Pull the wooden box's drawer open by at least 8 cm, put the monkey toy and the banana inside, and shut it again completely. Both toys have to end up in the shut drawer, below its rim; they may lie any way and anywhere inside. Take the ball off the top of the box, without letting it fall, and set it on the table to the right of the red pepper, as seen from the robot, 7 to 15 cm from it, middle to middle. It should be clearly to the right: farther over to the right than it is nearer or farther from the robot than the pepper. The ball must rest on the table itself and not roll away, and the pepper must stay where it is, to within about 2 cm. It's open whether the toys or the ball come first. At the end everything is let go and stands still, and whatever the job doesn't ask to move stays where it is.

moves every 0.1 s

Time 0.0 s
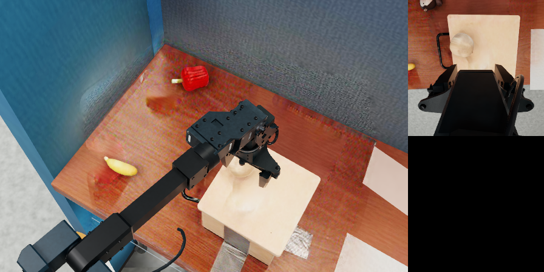C559 R517671340508599510416501555056

R494495504499492499494
R487489508497483498494
R483498512496480498487
R478506517495479499487
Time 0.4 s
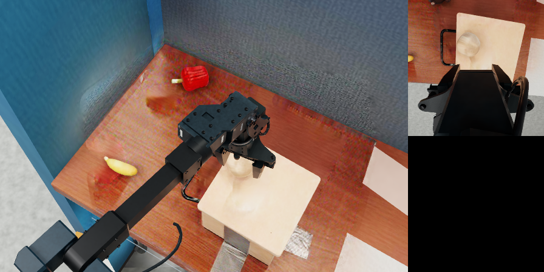C559 R514670342510599509408506540044

R477510518495479500487
R476509518496479500487
R477512517495479500488
R477512516495479500493
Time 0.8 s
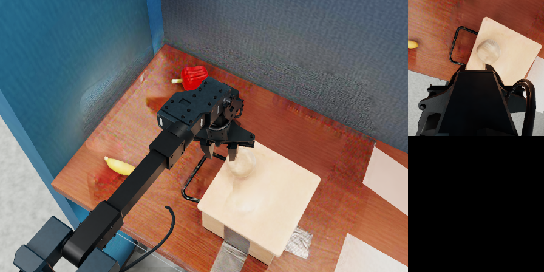C559 R506673348509599506401508514027

R478514516495479500500
R479515516495479499500
R481518515495479499500
R482520513495479500500
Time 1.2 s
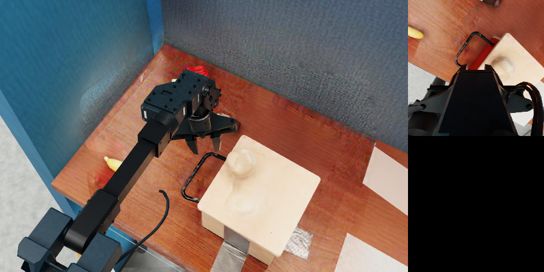C559 R500678353510599503401510487026

R485522510494480500500
R489525508494480500500
R493527505495480501500
R496528501495480501500
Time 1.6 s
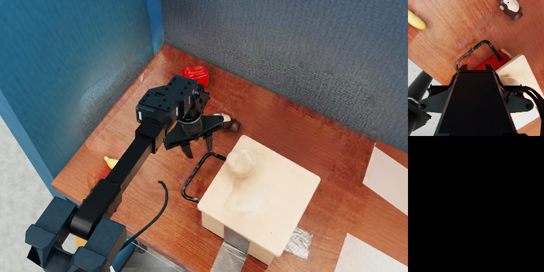C559 R498687355510599500408510461026

R501526497494482500500
R504522496494484500500
R503515498496490501500
R503513498496489501500
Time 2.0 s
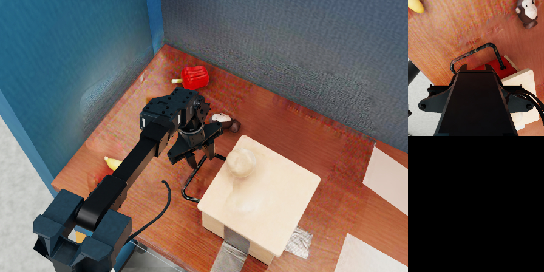C559 R499694355511599497418508443026

R502513498496486501500
R501512498496489501500
R501510498496489501500
R502509498496488501500
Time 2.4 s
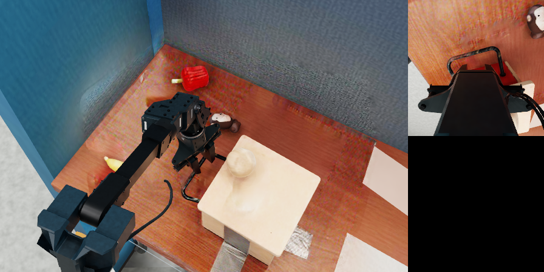C559 R499697354511599495429505430026

R501510498496488501500
R501507499498493501500
R501506499497491501500
R502507499496486501500
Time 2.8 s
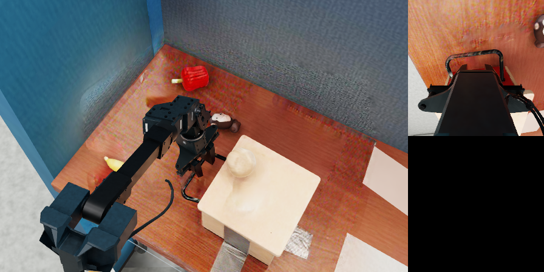C559 R499700354512599494440502420026

R502507498496489501500
R501505498498495501500
R501503499
R500502499
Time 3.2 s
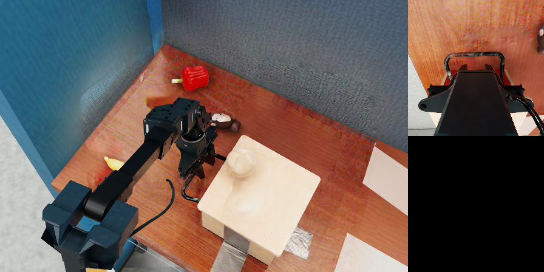C559 R500701353512599493445501416026

hold
hold
R505509497
R509516495
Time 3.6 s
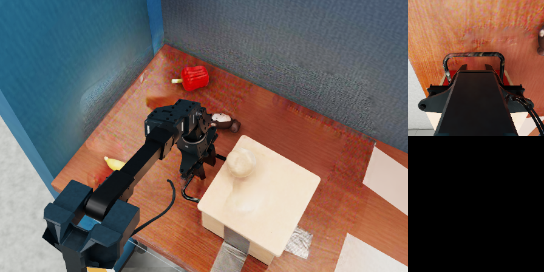C559 R501703353512599493446501416026

R507521495
R504523496
R495518501
R488513505
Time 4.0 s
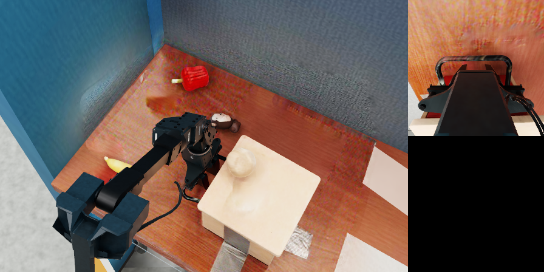C559 R502710352511599492445500417026

R481505512
R476500516
R467499520
R462500523
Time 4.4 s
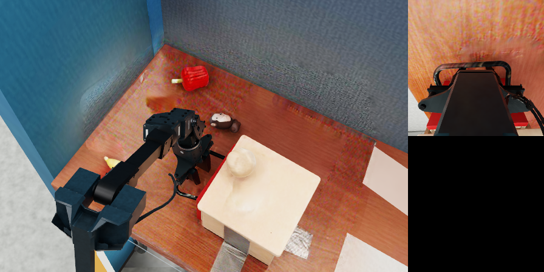C559 R496711356512599492443501418026

R469500517501497501500
R471500515501497501500
R472499515
R475500513
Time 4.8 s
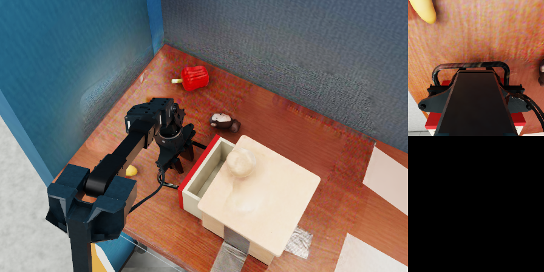C559 R489711361513599493444501417026

R476500512
R478499511
R479499510
R481500508
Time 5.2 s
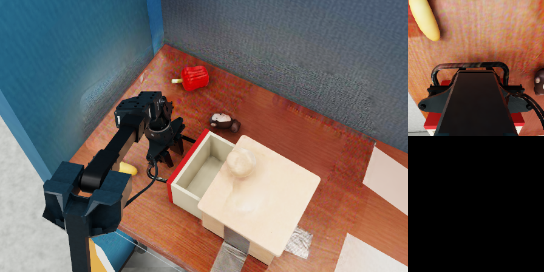C559 R485711364513599493445501417026

R482499508
R483499507
R485500506
R485499506
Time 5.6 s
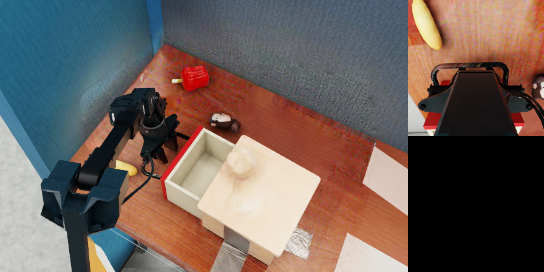C559 R482711366513599493445501417026

R484500506
R485499506
R487499505
R489499503
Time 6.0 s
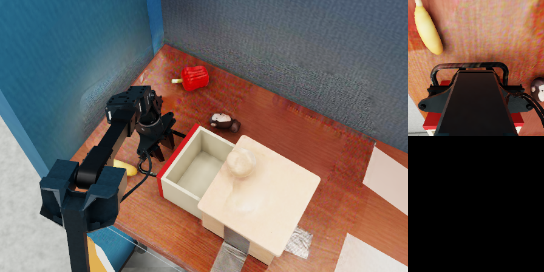C559 R481711367513599493445501416026

R490499503
R490499503
R491499502
R492499502
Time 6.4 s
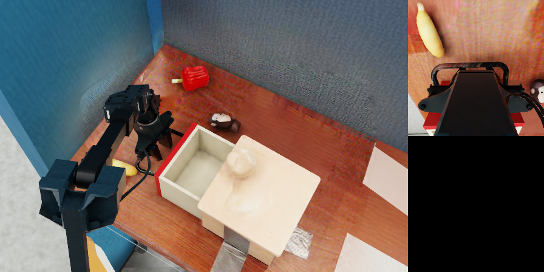C559 R480711368512599493445501416026

R495499501
R497500500
hold
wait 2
R505486499
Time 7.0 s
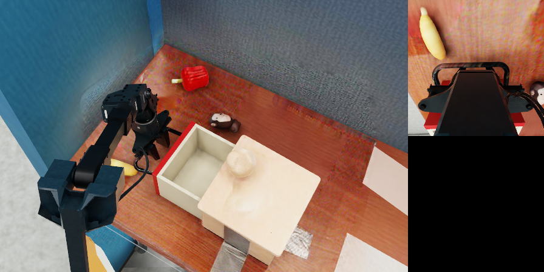C559 R478711368512599493445500416026

R510473497
R500475494501498501521
R490481492502497502521
R482490490502497502513
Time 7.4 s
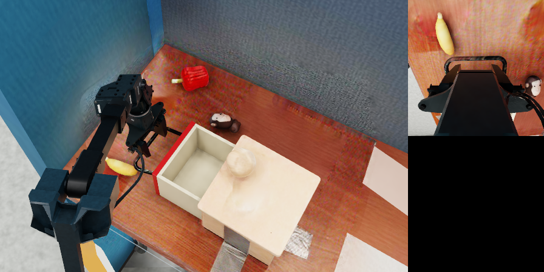C559 R475703367509599495447501415045

R477496489502497502500
R479499490502496502500
R483501490502496502500
R492501494
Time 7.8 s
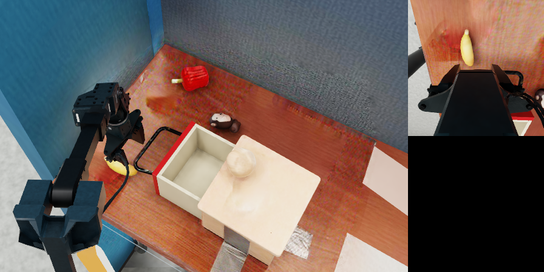C559 R466703363506600495452499412046

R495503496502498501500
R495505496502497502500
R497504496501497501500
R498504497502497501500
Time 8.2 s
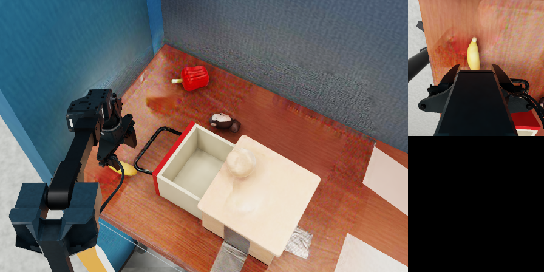C559 R463705362503600497454499411046

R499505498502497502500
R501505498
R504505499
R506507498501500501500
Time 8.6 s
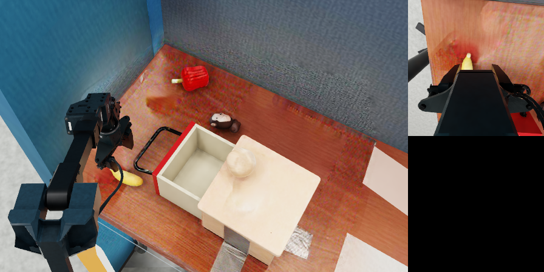C559 R461706362501600499456500410046

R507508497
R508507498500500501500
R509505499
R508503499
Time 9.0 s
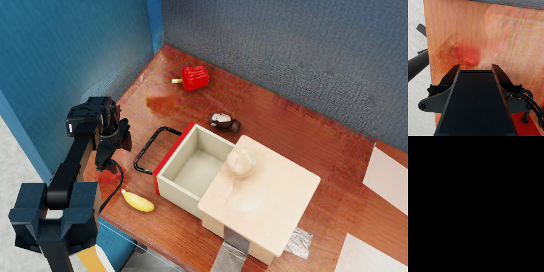C559 R460707361499600499458499409046

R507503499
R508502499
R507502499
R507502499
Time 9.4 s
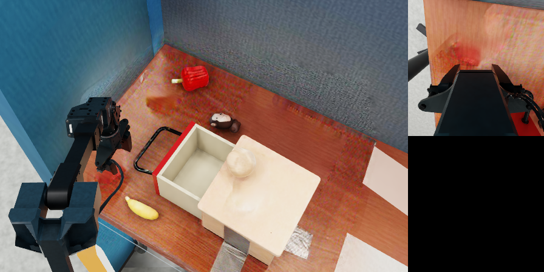C559 R461708361499600499459499409046

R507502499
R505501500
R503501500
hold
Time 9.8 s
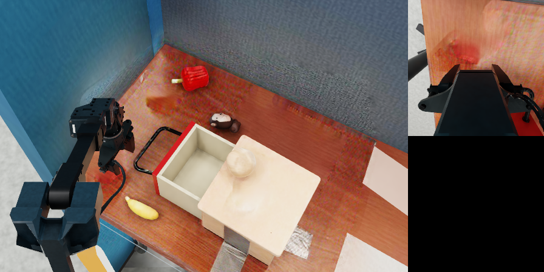C559 R462708361499600499458499409046

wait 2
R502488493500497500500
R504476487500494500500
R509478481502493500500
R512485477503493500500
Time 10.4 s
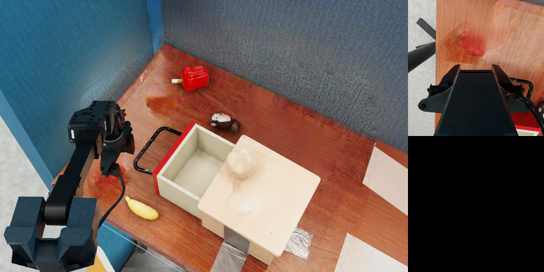C559 R464703355499600500466499406046

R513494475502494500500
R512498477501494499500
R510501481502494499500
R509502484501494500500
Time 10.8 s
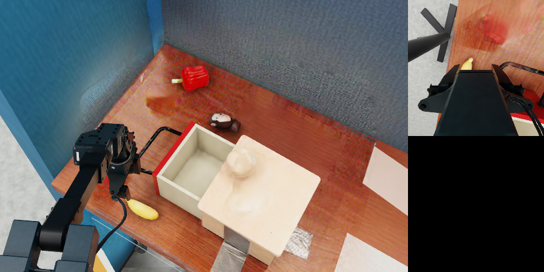C559 R467704346499600499476499403046

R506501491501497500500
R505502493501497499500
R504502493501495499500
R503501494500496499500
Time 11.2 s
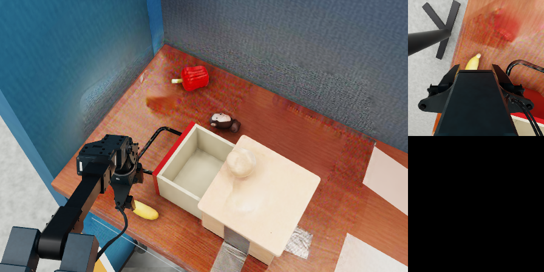C559 R469705343499600499481499402046

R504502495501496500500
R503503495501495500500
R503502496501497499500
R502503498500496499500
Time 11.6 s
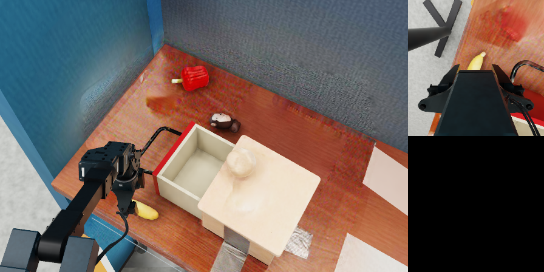C559 R470707341499600500487499401046

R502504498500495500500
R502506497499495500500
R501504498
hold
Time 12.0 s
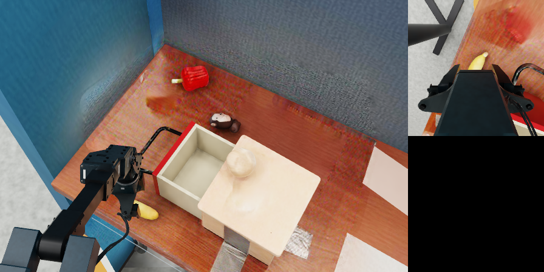C559 R470708340499600499492499400046

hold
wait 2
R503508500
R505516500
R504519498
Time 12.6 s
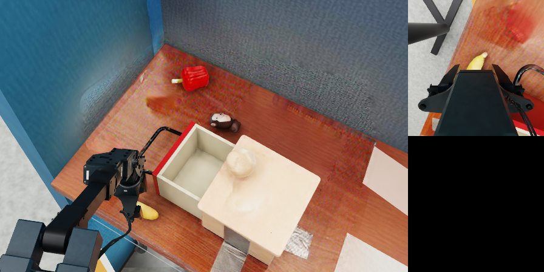C559 R471712341499600500492500400046

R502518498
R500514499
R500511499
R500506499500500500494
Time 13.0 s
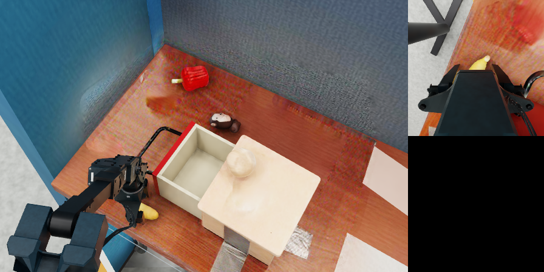C559 R471717340499600500492500400045

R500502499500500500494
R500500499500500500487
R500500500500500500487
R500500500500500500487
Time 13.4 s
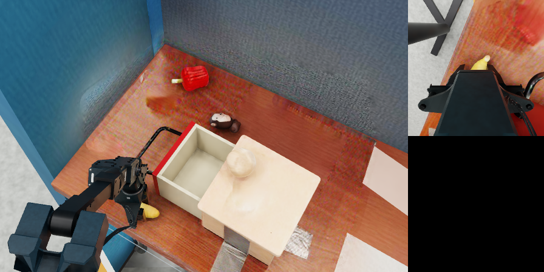C559 R471717340499600500492500400029

R500499500500500500487
R500500500500500500487
R500500500500500500488
R500500500500500500494
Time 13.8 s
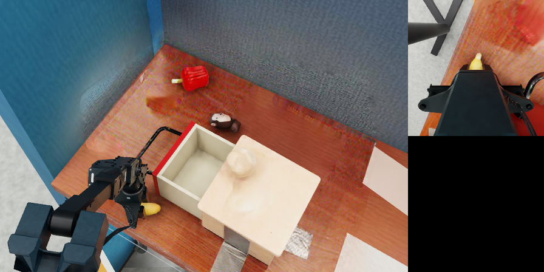C559 R471717340499600500492500400022

R500500500500500500494
R501482502501500500494
R501463504501500499504
R500456504
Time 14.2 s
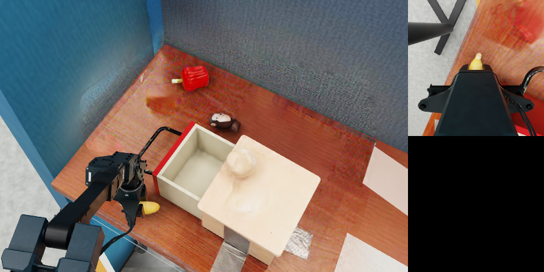C559 R471711339499600498492498400022

R501457506504500500500
R500474503
R500488503
R500496501
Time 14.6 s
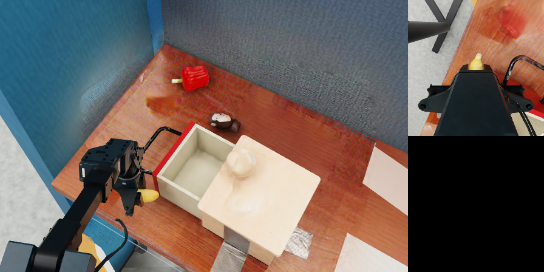C559 R472703340500600501493501400022

R499497501
R499497502
R500498501
R500498501
hold
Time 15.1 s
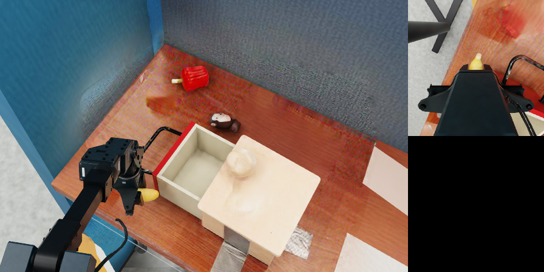C559 R472702341500600501493501400022

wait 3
R502486501
R505471502
R517463511501502500500
R526463517
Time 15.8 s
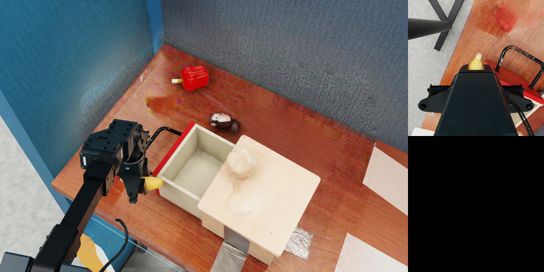C559 R475691343500600500493500400022

R532474520
R533486519
R531493516498503500500
R531502517499503500500
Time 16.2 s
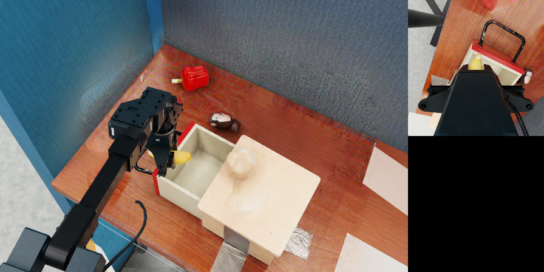C559 R487683350500600501491501400022

R532509519
R530513518500502500500
R521525510
R512536503498502500500
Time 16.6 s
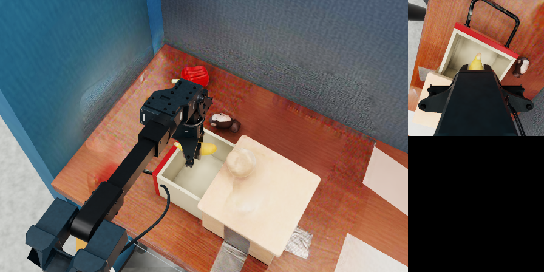C559 R497688355500600502489502401022

R505528500
R501527499
R501529500
R500521498
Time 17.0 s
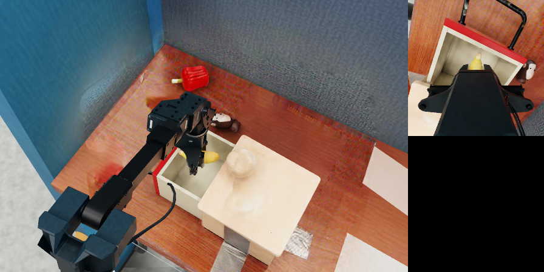C559 R497697355499600501489501401022

R499520497
R501520499
R500517499
R500516498
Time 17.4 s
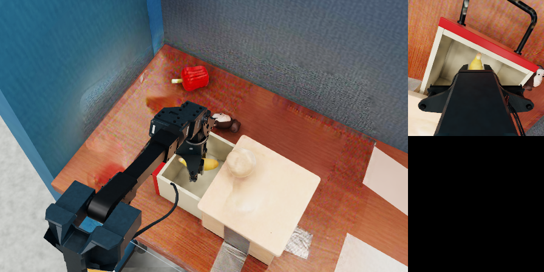C559 R497703355499600500489500401022

R500515499
R500513498
R500512498
R500511499
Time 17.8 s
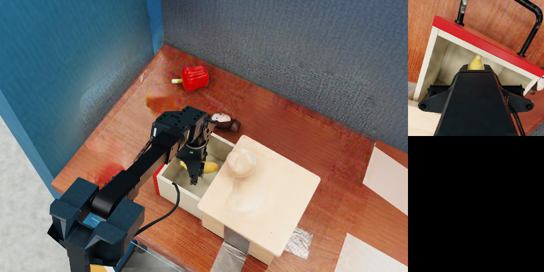C559 R497706355499600501489500401022

R500511498
R500512498
R500512498
R500509499
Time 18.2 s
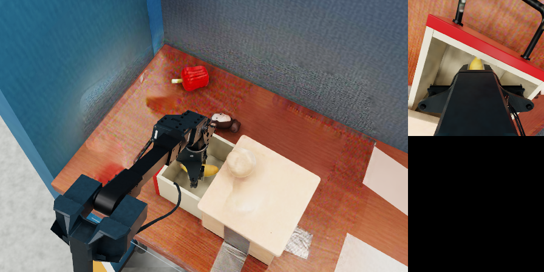C559 R497709355499600500489500401022

R500506498499500500517
R500505499499500500517
R500504499499500500512
R500504499
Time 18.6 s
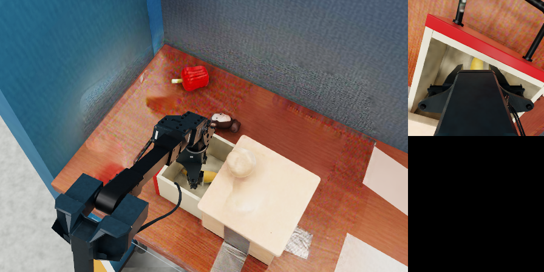C559 R497710355499600500489500401038

R500504499
R500502499
hold
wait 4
R501481501
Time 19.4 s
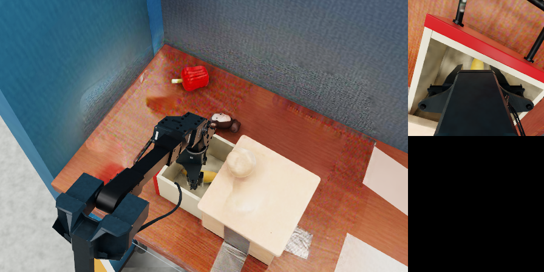C559 R497710355499600499489499401038

R501461502501500500500
R501455501
R503453503504500498500
R506466512502502500518
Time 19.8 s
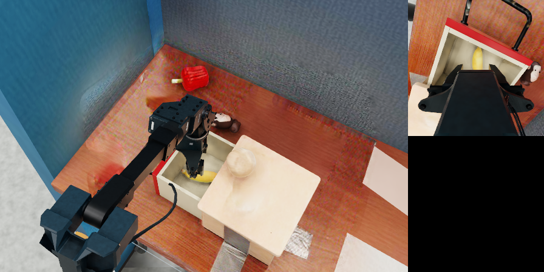C559 R498696355499600500489500401042

R510476523500504501518
R511485531500504501510
R510494534
R509496535
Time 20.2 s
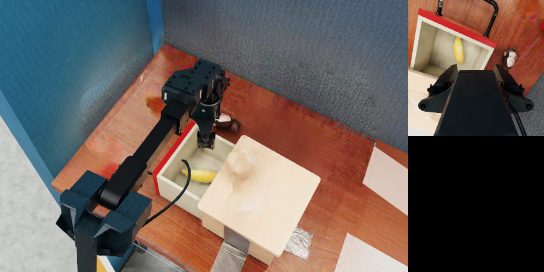C559 R504689367500600501485501401056

R509502536499502501500
R509507536499503502500
R505509524
R504514519499502502500
